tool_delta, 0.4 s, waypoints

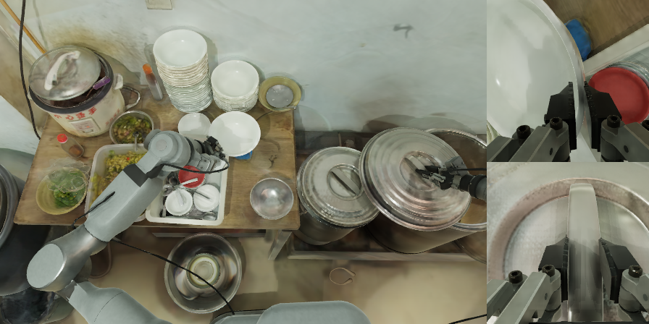R 588 961 418, -39 71 59, 84 0 55, 24. L -75 915 464, 31 84 45, -48 55 -68, 7. Camera 1095, 0 91 42, 100 0 0

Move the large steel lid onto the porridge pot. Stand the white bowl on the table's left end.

R455625454479499520476 L401582447500486479493
